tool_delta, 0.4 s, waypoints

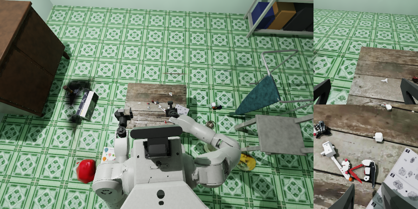R 105 1310 422, -9 83 55, 99 0 16, 35. L -270 1133 375, -4 35 94, 100 0 5, 89. Camera 1391, -1 94 34, 100 1 0

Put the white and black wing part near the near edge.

R502511525497497506501 L500500500500500500499
